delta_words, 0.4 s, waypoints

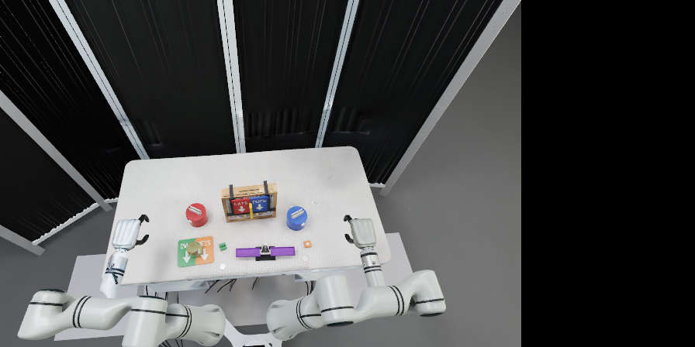R 319 1086 461, -49 76 43, -8 -53 85, 47, tips -19 91 118, -33 130 136, -29 87 77, -41 86 60, -60 81 55. L -444 1041 444, 53 74 43, 5 -53 85, 46, tips 19 89 119, 43 126 140, 36 84 80, 49 85 63, 64 81 53. Camera 1233, -1 83 55, 100 1 0

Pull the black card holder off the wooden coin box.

R left 32 up 2 away 5 tipaway 4 ccw 4 tipright 5 close 19t502505494i500492498 L right 41 up 16 away 29 tipnear 3 cw 5 tipleft 2 close 17t498503495i499493498
